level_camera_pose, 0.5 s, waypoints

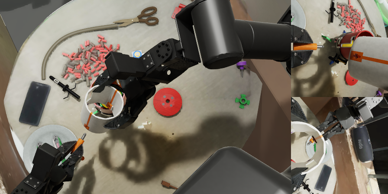R -113 733 135, -70 62 -36, -34 15 93, 92. L -192 851 45, 31 77 56, 87 0 -48, 16. Camera 1005, 0 98 22, 100 0 0
R472683284430562464466515593092 L452713261531577556587500452016

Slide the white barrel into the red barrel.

R471688298450581469453505588051 L452713261531577556587500452000
